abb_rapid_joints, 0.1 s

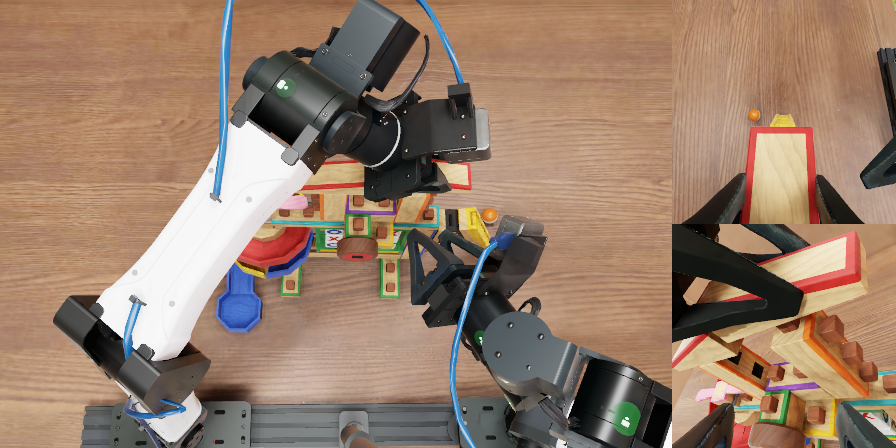R joints 63 37 42 -28 34 54, 199 -76 309, 85 42 -32, 15 -78 -60, 49. L joints -38 105 119 -74 35 44, 268 -84 339, -4 -70 -71, -100 4 2, 31. Camera 26 42 910, 31 -2 -95, -1 -100 2
T_ROB_R: MoveAbsJ [62.6,36.9,41.6,-28.2,33.7,53.6], vmax, fine, tool0;
T_ROB_R: g_MoveTo 49.4;
T_ROB_L: MoveAbsJ [-38.3,104.9,118.6,-74.2,34.9,43.9], vmax, fine, tool0;
T_ROB_L: g_MoveTo 30.9;

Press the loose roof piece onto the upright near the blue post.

T_ROB_R: g_MoveTo 49.1;
T_ROB_L: MoveAbsJ [-37.8,103.0,115.7,-73.3,34.5,44.4], vmax, fine, tool0;
T_ROB_L: g_MoveTo 0.0;
